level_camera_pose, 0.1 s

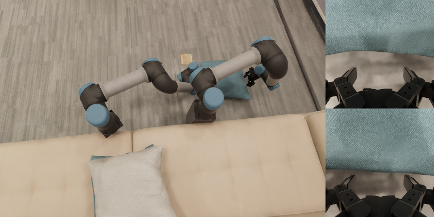R 771 1468 727, -42 91 -6, -1 6 100, 85. L 355 1471 721, 38 92 -6, 2 -7 -100, 85. Camera 1534, 0 95 30, 100 0 0
R693867432458591494499506600085 L589868430538592494502493400085

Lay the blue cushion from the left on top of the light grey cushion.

R687862431459591491502511599085 L585862433540591490498489401085
